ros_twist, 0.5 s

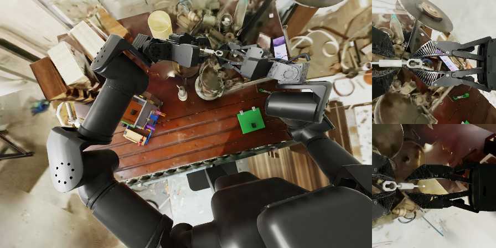R 521 -51 236, 68 48 -56, 73 -32 61, 17. L 545 -12 228, 11 -81 -57, -73 32 -60, 21. Camera 288 136 700, 1 1 -100, -25 -97 -1

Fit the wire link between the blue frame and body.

right_twist: {linear: {x: 0.000, y: 0.000, z: 0.000}, angular: {x: 0.00, y: 0.00, z: 0.00}}
right_gripper: {position: 0.000}
left_twist: {linear: {x: -0.010, y: 0.073, z: 0.051}, angular: {x: 0.00, y: 0.00, z: 0.00}}
left_gripper: {position: 0.021}
